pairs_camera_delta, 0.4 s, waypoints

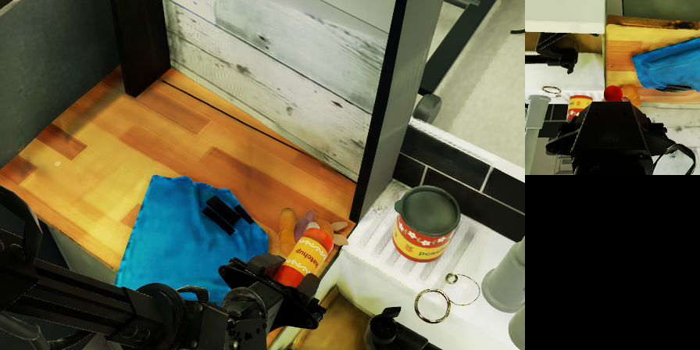R 25 99 620, 41 -13 90, -84 -44 31, 26. Camera 620, 0 -59 -81

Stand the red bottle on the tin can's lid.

position x=+7 y=-13 z=-22 rotation rx=-5.8 ry=-8.2 rz=-7.2 grip=-25
